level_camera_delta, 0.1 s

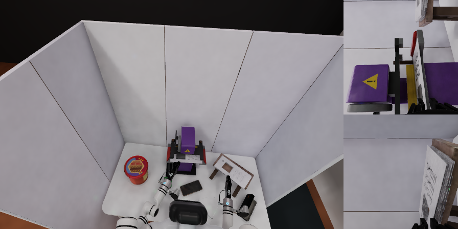R 387 1091 450, 22 0 97, 0 100 0, 12. L 60 1082 542, 50 0 87, 0 100 0, 18. Camera 1319, 1 73 68, 100 -1 0

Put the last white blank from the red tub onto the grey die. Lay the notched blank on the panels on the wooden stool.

R502501502500500500504 L483501477500500499541
